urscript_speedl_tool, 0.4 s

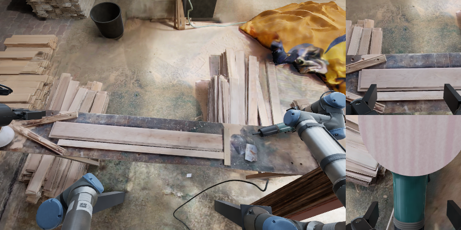R 684 919 323, 0 100 0, 26 0 -97, 88. L -547 599 261, 5 88 46, 100 0 -10, 87. Camera 1013, 0 92 38, 100 0 0

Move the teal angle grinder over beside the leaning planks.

speedl(in_tool([-0.001, -0.006, 0.053, 0.00, 0.00, 0.05]), a=5) # right
rq_move(0) # right
speedl(in_tool([0.000, 0.000, 0.000, 0.00, 0.00, 0.00]), a=5) # left
rq_move(0) # left
